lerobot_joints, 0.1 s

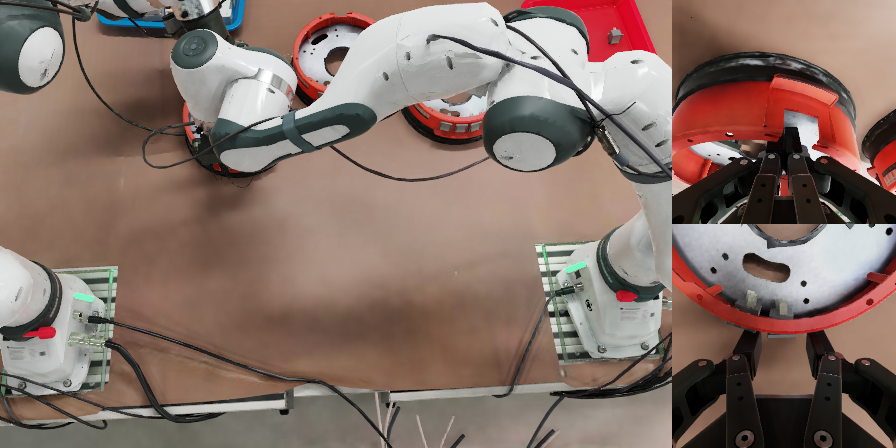R joints 62 50 9 -74 -9 122 69, 261 172 62, 0 0 -100, 8 -100 0, 42. L joints -34 33 7 -107 -33 117 -37, 435 181 48, -44 -23 -87, 49 -87 -2, 0. Camera -249 8 1085, 34 -2 -94, -7 -100 0
{"right_j1.pos": 62.4, "right_j2.pos": 49.7, "right_j3.pos": 9.5, "right_j4.pos": -74.1, "right_j5.pos": -9.2, "right_j6.pos": 122.1, "right_j7.pos": 69.5, "right_grip.pos": 51, "left_j1.pos": -34.1, "left_j2.pos": 32.6, "left_j3.pos": 7.2, "left_j4.pos": -107.1, "left_j5.pos": -33.2, "left_j6.pos": 116.8, "left_j7.pos": -36.9, "left_grip.pos": 0}

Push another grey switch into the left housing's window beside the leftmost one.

{"right_j1.pos": 62.4, "right_j2.pos": 49.3, "right_j3.pos": 9.6, "right_j4.pos": -74.8, "right_j5.pos": -9.0, "right_j6.pos": 122.9, "right_j7.pos": 69.5, "right_grip.pos": 50, "left_j1.pos": -34.0, "left_j2.pos": 34.4, "left_j3.pos": 6.5, "left_j4.pos": -109.1, "left_j5.pos": -35.0, "left_j6.pos": 120.8, "left_j7.pos": -34.5, "left_grip.pos": 0}
